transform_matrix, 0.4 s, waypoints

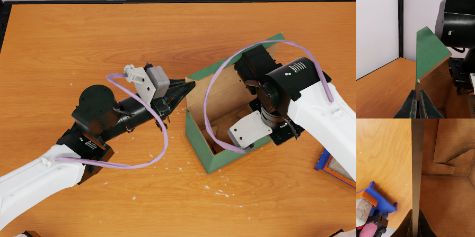R 277 -204 148, 14 -22 -97, 88 47 2, 3. L 318 -15 260, 47 -88 0, -88 -47 6, 2. Camera -7 -6 850, 40 2 -92, 0 -100 -2
right matrix: -0.448 0.883 0.144 0.277 0.855 0.470 -0.219 -0.204 -0.261 0.025 -0.965 0.148; gripper: 0.003
left matrix: 0.051 -0.880 0.472 0.318 0.032 -0.471 -0.881 -0.015 0.998 0.060 0.005 0.260; gripper: 0.002

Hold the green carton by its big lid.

right matrix: -0.451 0.881 0.144 0.277 0.853 0.473 -0.219 -0.205 -0.261 0.024 -0.965 0.148; gripper: 0.000
left matrix: 0.216 -0.857 0.467 0.331 0.114 -0.453 -0.884 -0.008 0.970 0.244 0.000 0.255; gripper: 0.000
